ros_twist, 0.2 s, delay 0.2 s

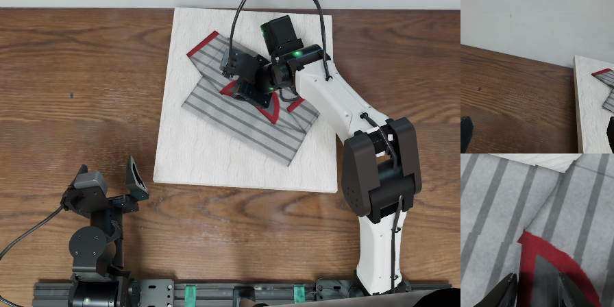R 451 15 110, 16 58 -80, 96 -28 -1, 30. L 240 270 191, 99 12 -10, 14 -98 17, 92. Camera 23 38 904, 33 -1 -95, 0 -100 1

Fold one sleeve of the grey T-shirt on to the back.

right_twist: {linear: {x: -0.016, y: -0.013, z: -0.009}, angular: {x: -0.06, y: 0.08, z: -0.03}}
right_gripper: {position: 0.011}
left_twist: {linear: {x: 0.000, y: 0.000, z: 0.000}, angular: {x: 0.00, y: 0.00, z: 0.00}}
left_gripper: {position: 0.092}
